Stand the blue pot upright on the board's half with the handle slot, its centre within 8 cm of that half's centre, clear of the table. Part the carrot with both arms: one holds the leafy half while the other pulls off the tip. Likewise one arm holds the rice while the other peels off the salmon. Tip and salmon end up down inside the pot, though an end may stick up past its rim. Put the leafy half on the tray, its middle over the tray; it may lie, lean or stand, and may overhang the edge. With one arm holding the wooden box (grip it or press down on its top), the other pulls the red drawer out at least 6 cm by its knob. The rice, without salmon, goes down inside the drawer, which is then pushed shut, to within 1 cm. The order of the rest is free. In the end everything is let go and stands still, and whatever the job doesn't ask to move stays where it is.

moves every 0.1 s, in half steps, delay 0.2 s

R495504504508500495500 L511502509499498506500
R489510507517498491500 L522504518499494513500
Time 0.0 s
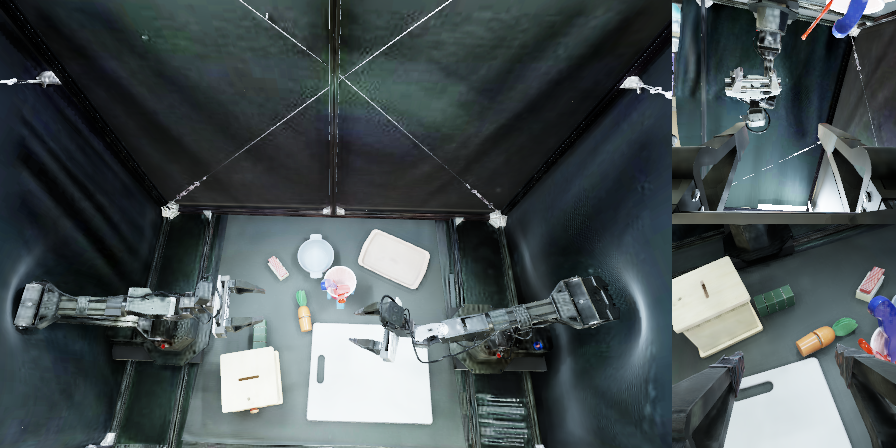C565 R511745292410540517524514596063 L456736305600502506494516599064

R476518514535496479500 L549510543496486530500
R462516517549494471500 L568510561493482540500
R456522520555492462500 L578522581490478548492
R454522524555490458500 L578528592488476551492
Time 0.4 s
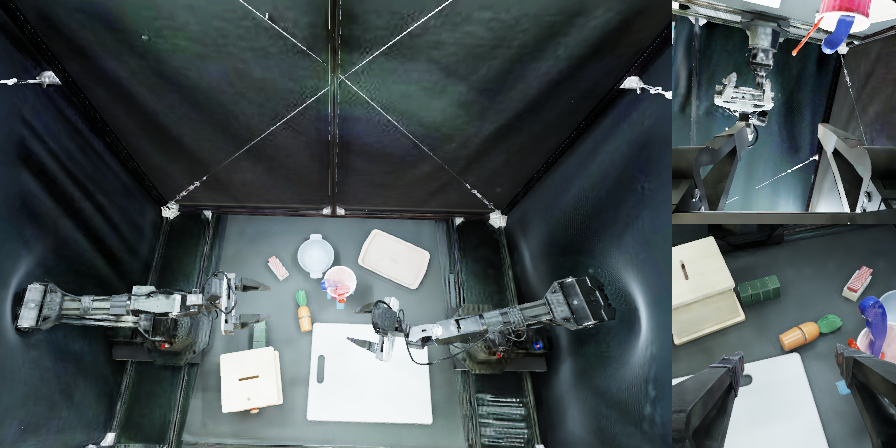C565 R508750294415548523521491597063 L463740310597520511486517598064

R454524524552486454500 L570538602484474551492
R453526525549486452500 L561542605484474551500
R453526525543484451500 L549550610481474549495
R453526525540482447500 L542552610479476548500
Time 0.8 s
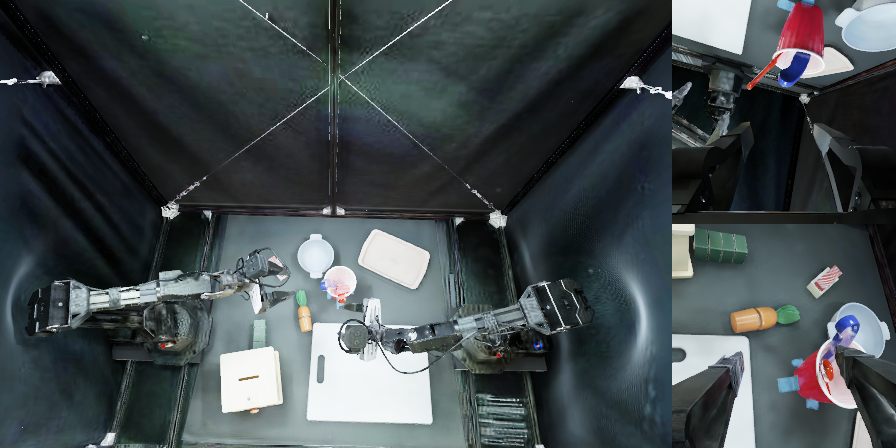C565 R501758299429561536503452588063 L475751327583553521466517592053

R455524525534478446500 L528558614477474547494
R455526529528478445500 L520564616475474546500
R457526530521476445500 L504574616474474545494
R457526530515472446500 L495582615473474542500
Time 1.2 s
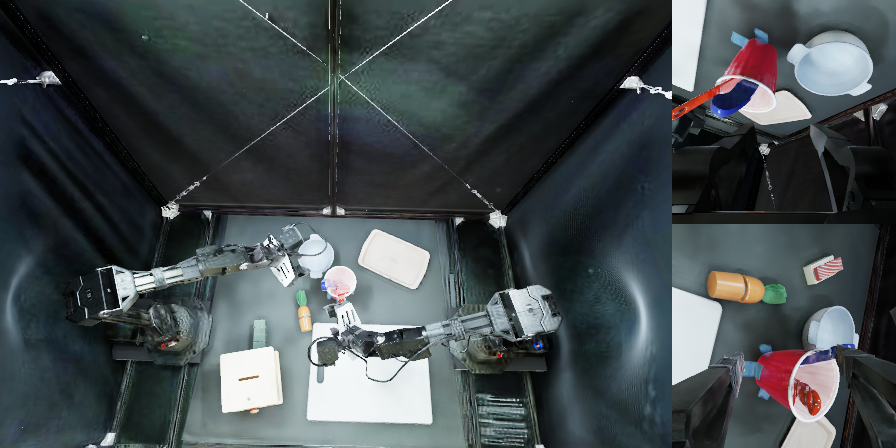C565 R494765302448574543467436570063 L480765345557579521448516584047

R458526529510468448500 L481594607471474538495
R459526527503464448500 L475604601470474536500
R459526527497460450500 L478586577478480526500
R460526525492456451500 L481564556485486517500
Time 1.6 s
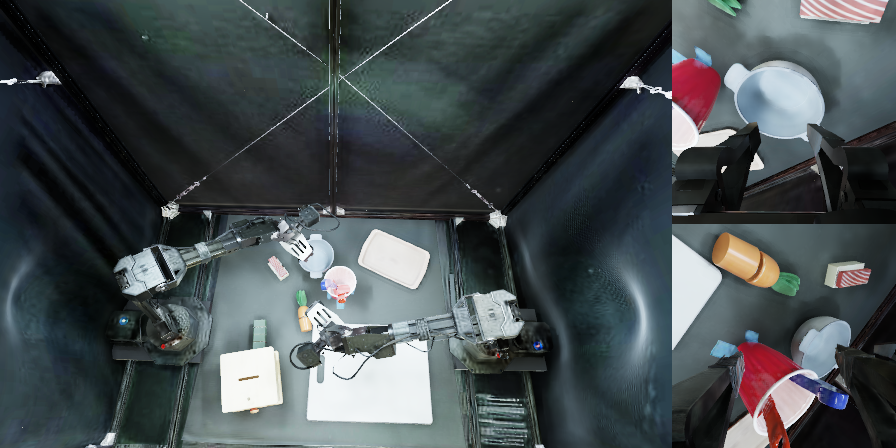C565 R488773306466584542435447554063 L478784361533594512434514574041

R464530523485452454500 L496520530494492506500
R465528524480450458500 L503492518
R467530520476446465500 L509474512503498495500
R470530519473446470500 L509470512504498493500
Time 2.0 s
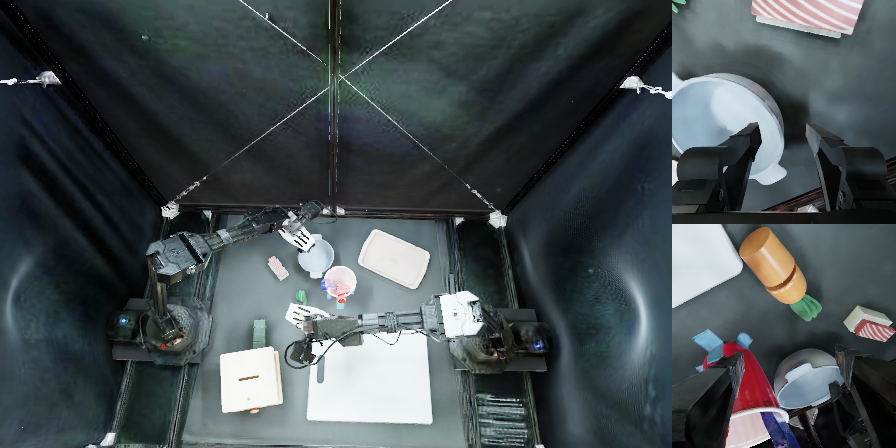C565 R481784310488595529405480526063 L474798369520598504427512567041

R473534514477458480500 L509472512504498493500
R477538515482470487500 L507472511504498493500
R482526508488484497500 L506472513506498494500
R486510508494494503500 L506472513505498496500
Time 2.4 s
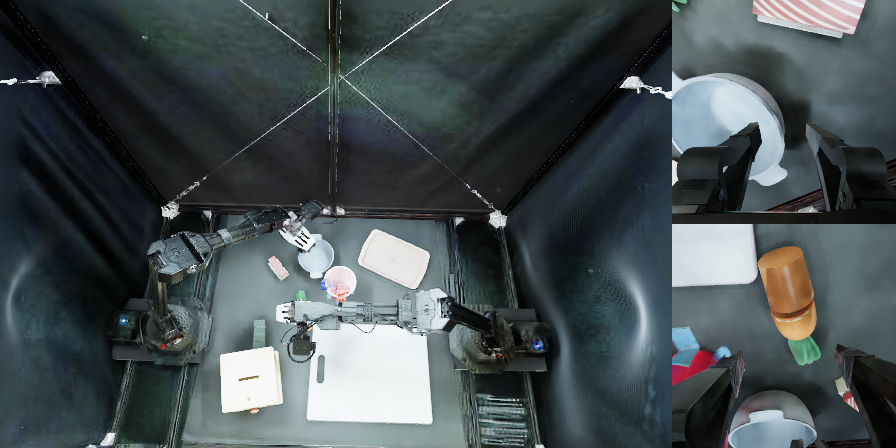C565 R478795312500599515400501498063 L474798369520598504427513567041

R487490506497500505500 L505472512505498496500
R489482507499500506500 L507472511503498495500
R489474507499500506500 L507470511504498493500
R490470508498500508500 L507470511504498493500
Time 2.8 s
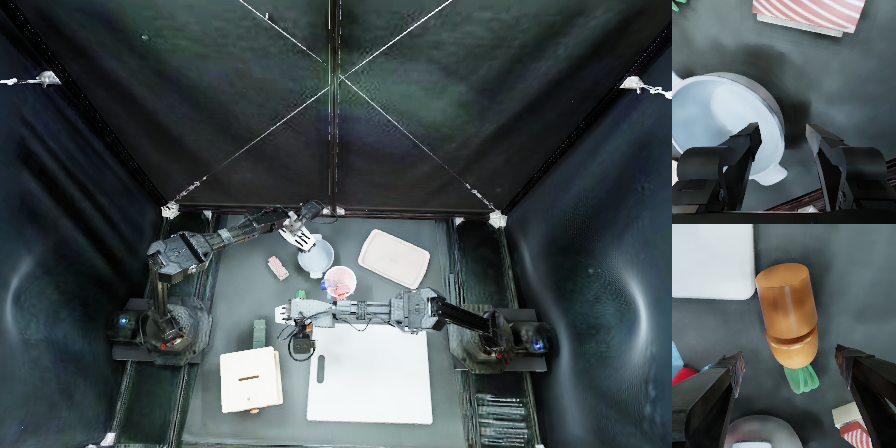C565 R477800312502599512400502495063 L474798369520598504427512567041

R491472507499500506500 L505472512506498494500
R491472507499502506500 L506470513506498494500
R493472508499502506500 L506470513506498494500
R491472507499502506500 L506472510503498495500
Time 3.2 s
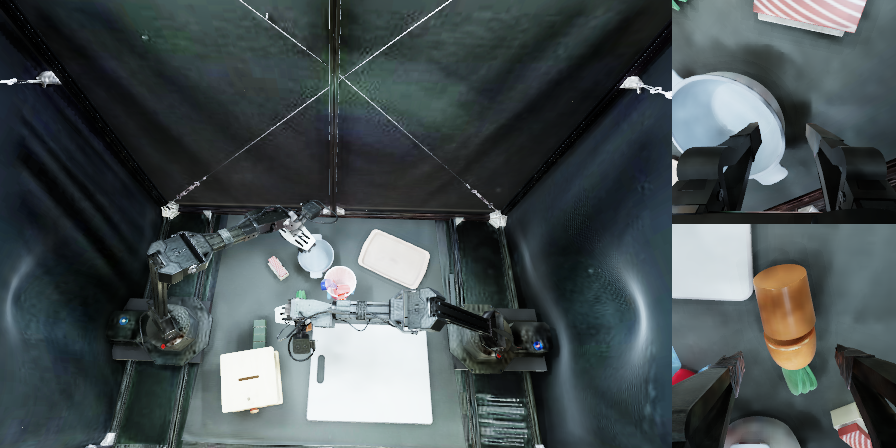C565 R477800312502599512400502495063 L474798369520598504427513567041

R491472507500502507500 L506472510503498495500
R491470507500502507500 L505472512505498496500
R491472507499500506500 L505472512505498496500
R494472506499502506500 L506472510506498494500
R494472506499502506500 L507472511504498493500
R494472506499502506500 L507470511504498493500
R493472508499500506500 L504472509503498495500
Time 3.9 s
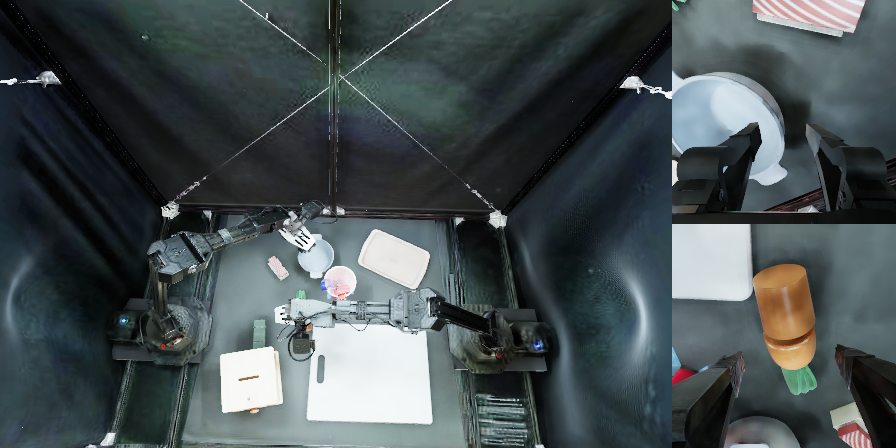C565 R477800312501599512400502495063 L474798369520598504427513567041

R493472508499502506500 L505470512505498496500
R493472508 L505472512505498496500
R493472508 L506472510506498494500
R493472508 L507472511504498493500
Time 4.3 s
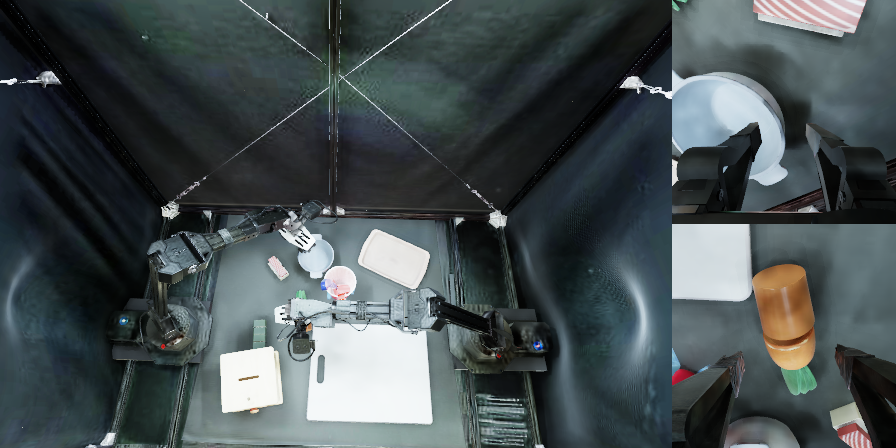C565 R477800312501599512400502495063 L474798369520598504427512567041

R493470508499500506500 L507470511504498493500
R493470508499502506500 L506472510505498496500
R494474506 L505472512505498496500
R492472505500500507500 L506472510503498495500
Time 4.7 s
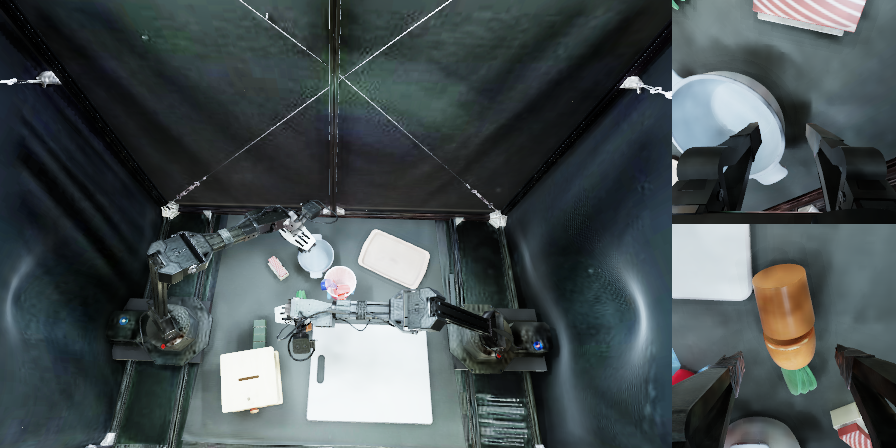C565 R477800312501599512400502495063 L474798369520598504427513567041

R491472504500500507500 L507470511504498493500
R494472503 L507472511504498493500
R495472504 L506474510505498496500
R495472504 L506470513506498494500
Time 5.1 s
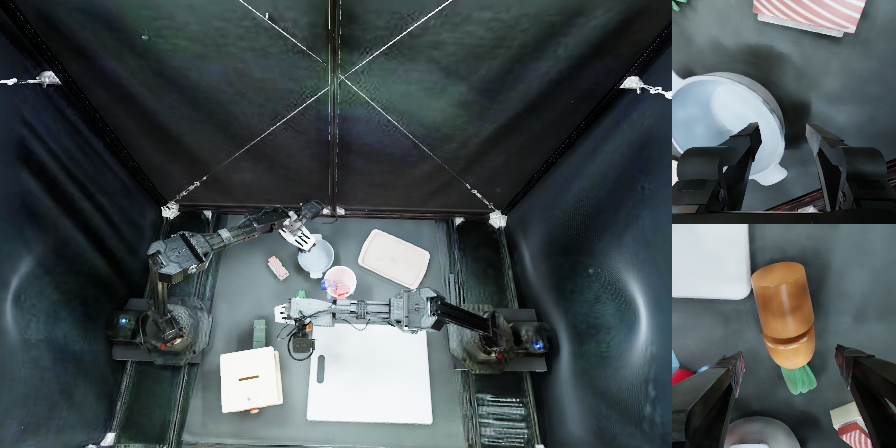C565 R476800312501599512400502495063 L474798369520598504427513567041

R494470506 L506472510505498496500
R494480503 L510472515504504493500
R494488503 L514474520504508493500
R494502503 L518480525504512493500
R497516505 L520488526503512495500
